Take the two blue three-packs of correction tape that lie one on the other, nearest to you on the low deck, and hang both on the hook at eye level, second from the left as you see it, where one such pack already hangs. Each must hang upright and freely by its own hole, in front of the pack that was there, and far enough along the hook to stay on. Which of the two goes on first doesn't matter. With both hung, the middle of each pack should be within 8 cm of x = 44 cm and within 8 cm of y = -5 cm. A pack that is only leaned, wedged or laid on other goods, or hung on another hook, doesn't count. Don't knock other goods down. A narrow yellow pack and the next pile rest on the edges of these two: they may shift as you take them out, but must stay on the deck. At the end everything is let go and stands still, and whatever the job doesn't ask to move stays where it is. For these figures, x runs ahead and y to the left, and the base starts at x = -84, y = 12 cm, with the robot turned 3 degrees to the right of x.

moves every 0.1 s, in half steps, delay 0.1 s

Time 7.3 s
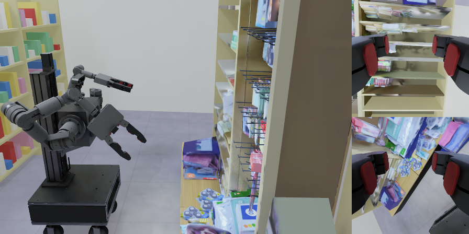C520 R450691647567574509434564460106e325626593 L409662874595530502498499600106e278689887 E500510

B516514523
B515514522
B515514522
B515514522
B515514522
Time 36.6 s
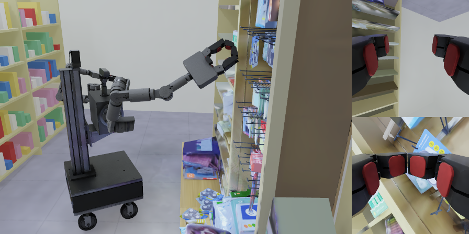C520 R585551663585449517549561438001e425616659 L379662941586530542456499590106e254689898 E500510

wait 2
R522500501500500500523
R542502499500500500523
R551502499500502500521
R554504498500502500495
R555506499
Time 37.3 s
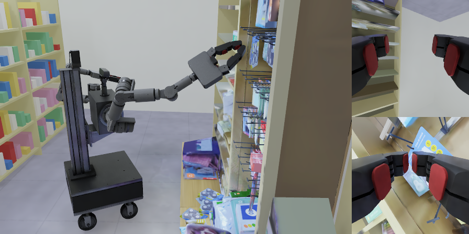C520 R594551662585449516548561437029e434617661 L379662941586530541457499590106e255689898 E500510

R551500499
R551502499
R548500500500500500513
R547504499e554524507
R543502497e551526508
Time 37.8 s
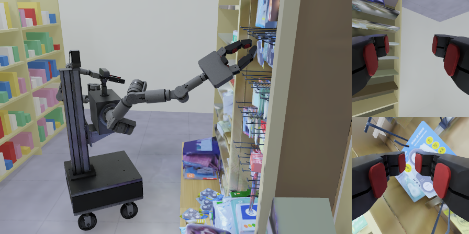C520 R607550662584448516549561438023e448621665 L379662941586530542457499590106e255689898 E500510

R531500499
R522504499500500500511
R511502500500500500505
R504502500
R488502501
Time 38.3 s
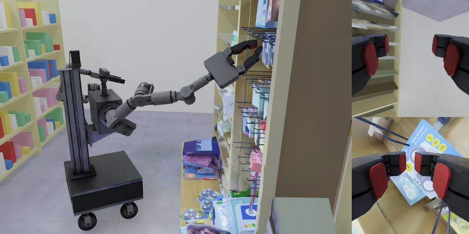C520 R612551662584449516549561438012e453624665 L379662941586530542457499590106e254689898 E500510

R478502501500500500509
R464502501500500500507
R452500500
R440504501
R431504502500498500505
